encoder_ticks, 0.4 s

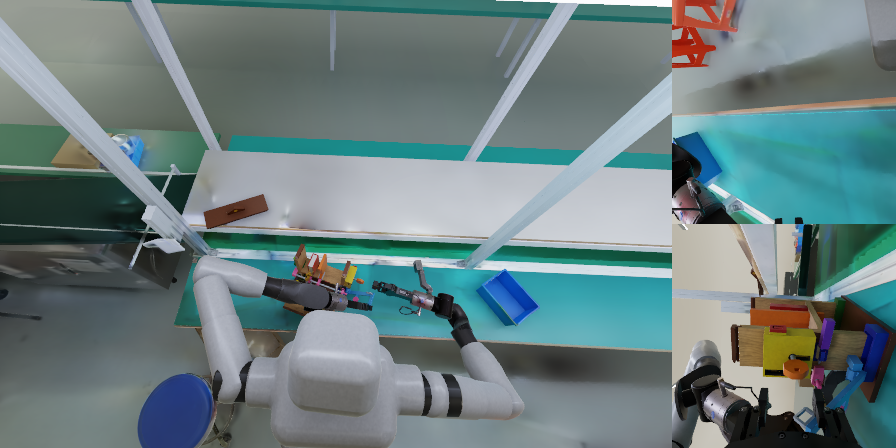R joints -6 54 -22 -89 101 50 45, 339 -145 151, 25 97 -2, 5 -3 -100, 43. L joints -83 30 116 -119 33 3 -22, 259 -113 129, 8 -73 -68, 23 68 -70, 12. Camera 12 8 1196, 49 1 -87, 6 -100 2
1984,2665,1795,1038,3199,2621,2556,43,1104,2386,3370,691,2429,2086,1798,12

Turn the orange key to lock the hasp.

1984,2671,1762,1036,3244,2592,2542,43,1104,2386,3370,691,2429,2086,1798,0
